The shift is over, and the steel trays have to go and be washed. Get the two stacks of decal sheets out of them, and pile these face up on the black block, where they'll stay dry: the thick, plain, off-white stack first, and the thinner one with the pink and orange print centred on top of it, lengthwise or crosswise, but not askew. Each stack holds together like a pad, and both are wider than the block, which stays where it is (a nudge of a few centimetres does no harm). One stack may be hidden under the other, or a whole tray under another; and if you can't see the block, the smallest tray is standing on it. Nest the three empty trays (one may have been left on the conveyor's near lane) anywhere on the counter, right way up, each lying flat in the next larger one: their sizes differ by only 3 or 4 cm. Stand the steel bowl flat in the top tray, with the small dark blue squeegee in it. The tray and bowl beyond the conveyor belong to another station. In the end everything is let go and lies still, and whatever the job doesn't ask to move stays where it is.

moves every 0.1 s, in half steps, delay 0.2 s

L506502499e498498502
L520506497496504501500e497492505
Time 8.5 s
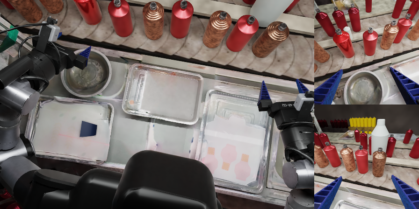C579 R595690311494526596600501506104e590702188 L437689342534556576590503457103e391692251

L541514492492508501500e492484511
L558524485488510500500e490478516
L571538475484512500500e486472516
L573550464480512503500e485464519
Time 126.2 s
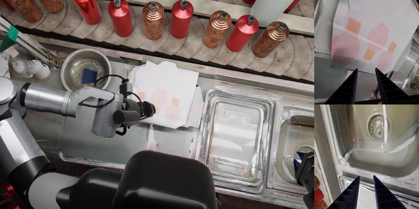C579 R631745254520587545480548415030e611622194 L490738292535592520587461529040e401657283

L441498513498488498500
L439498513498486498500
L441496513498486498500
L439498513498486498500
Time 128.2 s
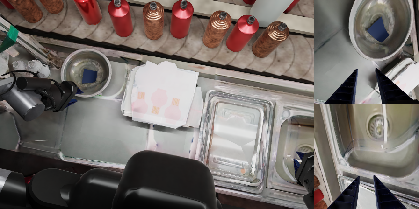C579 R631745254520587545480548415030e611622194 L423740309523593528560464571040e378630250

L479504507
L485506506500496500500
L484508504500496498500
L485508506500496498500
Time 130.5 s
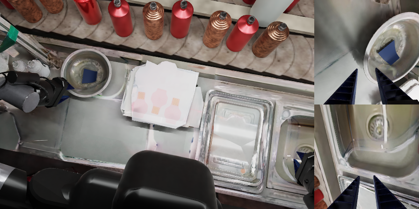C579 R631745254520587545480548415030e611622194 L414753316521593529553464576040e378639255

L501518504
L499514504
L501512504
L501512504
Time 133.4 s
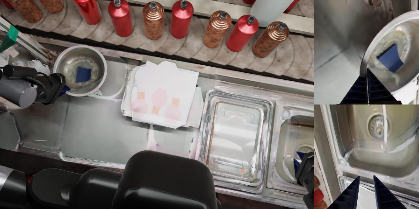C579 R631745254520587545480548415030e611622194 L415740316520594529553465577004e378633252

L538460494504510499498
L545472489502510500497
L549478490502510500497
L557486487502512500497
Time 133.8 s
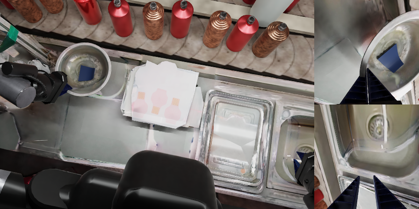C579 R631745254520587545480548415030e611622194 L423733313522594527558465574004e378629249

L560492485502514500498
L562496484502514500498
L561496487502514500497
L562494484502514498498
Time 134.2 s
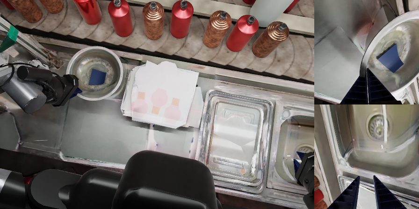C579 R631745254520587545480548415030e611622194 L434732309524594525564465568004e379631252

L560494485502514498497
L560494485502514500497
L563494486504514499497
L563494486504514499498
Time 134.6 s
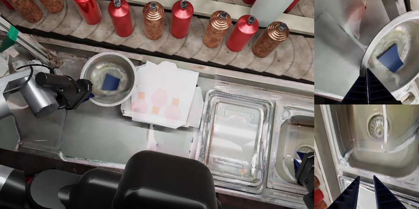C579 R631745254520587545480548415030e611622194 L444732306526594523569466563004e380633256

L560494485502514500498
L562494484502514498497
L563494486502512498497
L563494486502512500498
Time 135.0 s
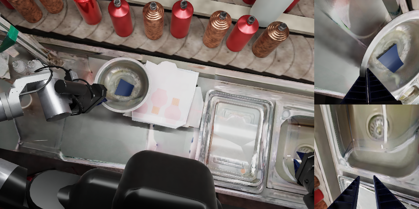C579 R631745254520587545480548415030e611622194 L456732302528594521575465557004e382638262

L563494486502514500498
L563494486502514498498
L561494487504514497498e526538537
L563494486504514499498e530540538
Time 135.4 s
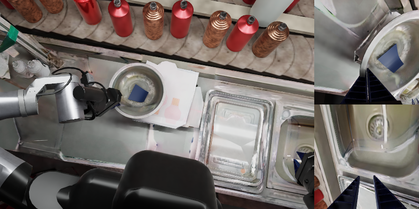C579 R631745254520587545480548415030e611622194 L468732298530594517579465550004e387644270

L562496484502512500498
L563494486502512498498
L563494488502512498498
L561496489502512500498
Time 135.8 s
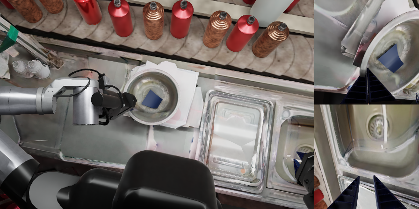C579 R631745254520587545480548415030e611622194 L482732293532594515584465541004e396651279

L561494489502512500498
L561494489502512498498
L563496488504512497498
L563496488504512499498
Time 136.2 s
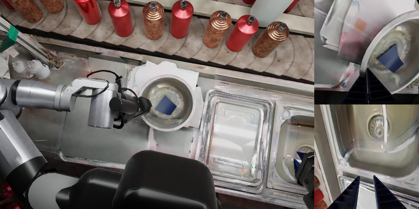C579 R631745254520587545480548415030e611622194 L495732290533594512587465534004e406656286

L563496486502512500497
L561496489502512500498
L561496489502512500497
L563494488502512498498
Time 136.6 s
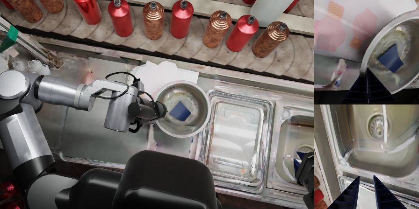C579 R631745254520587545480548415030e611622194 L506732286534594509590465527004e417659291

L563496488502512498498e560520511
L563496486502512500498e562518509
L565494488502512498497
L565494488502512498498
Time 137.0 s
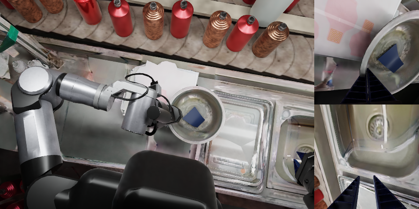C579 R631745254520587545480548415030e611622194 L520732282535594506592465517004e431662294

L565496486500510500498
L565496486500512500498
L563496488502512498498
L565496488502510498498
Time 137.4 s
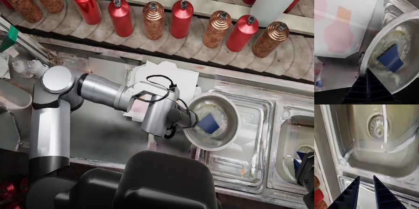C579 R631745254520587545480548415030e611622194 L532732279535594503593465509004e444664294

L567496486502512498498
L565496488502512498498
L563500488500510500498
L557506489500508500498
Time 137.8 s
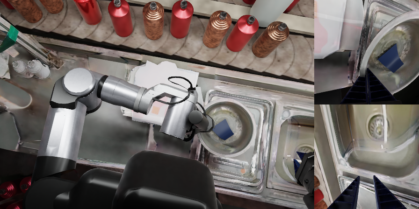C579 R631745254520587545480548415030e611622194 L544732275535593500593465501004e455664292

L549512492502506498498
L540522494502506498498
L536530495502506498498
L526540498
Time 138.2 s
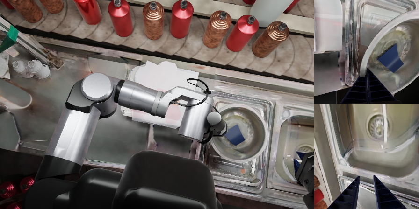C579 R631745254520587545480548415030e611622194 L553735273535594498593465495004e464666289

L516548500
L508552501
L506546501
L503538504
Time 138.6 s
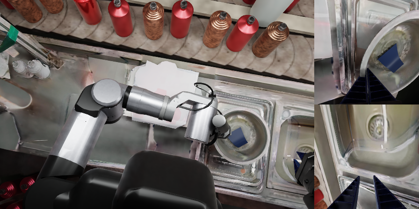C579 R631745254520587545480548415030e611622194 L557745272536593498593464494004e468670287

L504520501
L504516501e506496499
L506516501e506494499
L503516504
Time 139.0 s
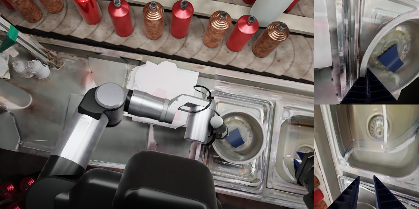C579 R631745254520587545480548415030e611622194 L557751272536593497593464494004e468673286

L504512501
L504510501
L504510501
L504510501
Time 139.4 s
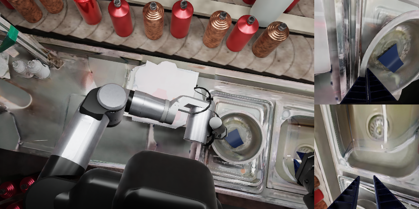C579 R631745254520587545480548415030e611622194 L556755272535594498593465494004e469673285

L504508501
L504506501
L506502501
L506500501e506490501
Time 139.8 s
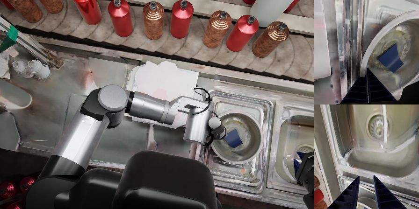C579 R631745254520587545480548415030e611622194 L556757272535594498593465495004e469674285

L504498501e504490501
L502496502
L503496504
L503498504
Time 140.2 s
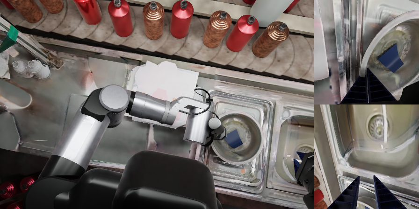C579 R631745254520587545480548415030e611622194 L557757272536593498593464494004e469674285

L503498504
L502496502
L502496502
L503498504
L503498504
L502496502
L502496502
L503498504
L503498504
L502496502
L502496502
L503498504
L503498504
L502496502
L502496502
L503498504
L503498504
L502498502
L502498502
L509498503
L512500502
L510500500500502500526
L504500501500502500525
L503498504500500500517
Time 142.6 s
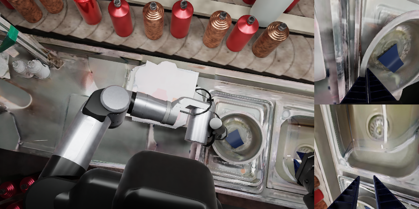C579 R631745254520587545480548415030e611622194 L558757272536593497593464494011e470674284

L502498502
L494472503
L484448502
L477436506
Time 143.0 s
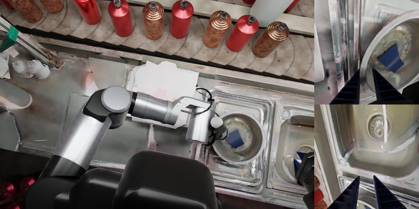C579 R631745254520587545480548415030e611622194 L557756272535594497593465494027e469672285

L472438502e472454527
L457442511502500500513e456456529
L444446517502502500513
L432452517502502500507
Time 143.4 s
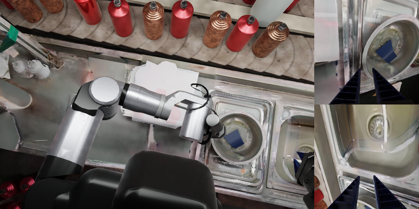C579 R631745254520587545480548415030e611622194 L549742274535594497593465494036e460664291

L430452519
L428452517
L430452519
L430452519
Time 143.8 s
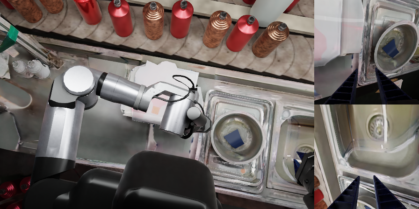C579 R631745254520587545480548415030e611622194 L534733278535594498593465494040e446657295

L428452521
L459472512
L488492502e486506498
Le498510498
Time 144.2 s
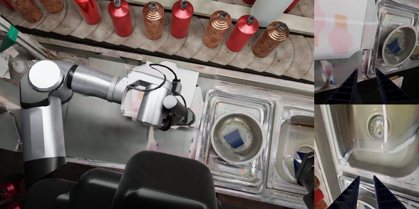C579 R631745254520587545480548415030e611622194 L523726282535593498593465494040e435653295

hold
hold
hold
hold
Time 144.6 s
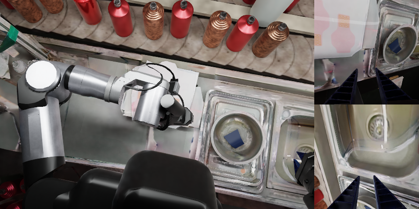C579 R631745254520587545480548415030e611622194 L523726281535593498593465494040e434654295

hold
hold
hold
hold
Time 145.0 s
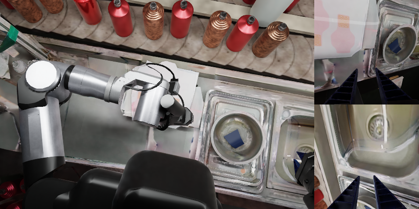C579 R631745254520587545480548415030e611622194 L523726281536593498593464493040e434654295

hold
hold
hold
hold
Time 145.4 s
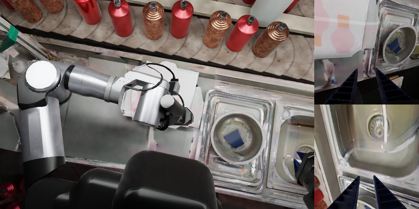C579 R631745254520587545480548415030e611622194 L523726281536593498593464493040e434654295

hold
hold
hold
hold
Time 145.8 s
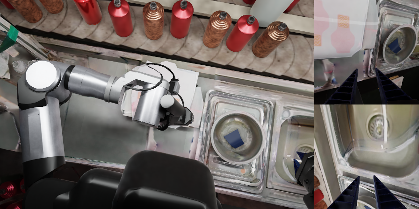C579 R631745254520587545480548415030e611622194 L523726281536593498593464493040e434654295

done
